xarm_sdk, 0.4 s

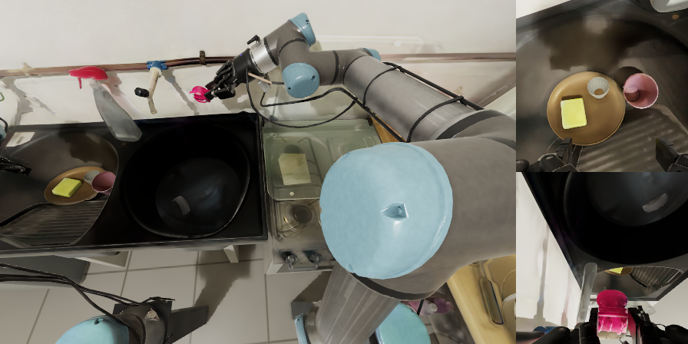R 624 105 303, 0 82 -57, -100 0 0, 35. L 469 730 135, 22 -8 -97, -34 -94 0, 88. Camera 77 -2 745, 50 -5 -86, -5 -100 3
right.set_servo_cartesian([623.5, 105.1, 303.2, -180.0, 55.5, -90.1])
right.set_gripper_position(336)
left.set_servo_cartesian([468.9, 730.5, 134.6, -180.0, -13.8, -19.8])
left.set_gripper_position(850)

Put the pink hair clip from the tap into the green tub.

right.set_servo_cartesian([579.9, -64.7, 291.2, -179.7, 43.0, -89.7])
right.set_gripper_position(0)
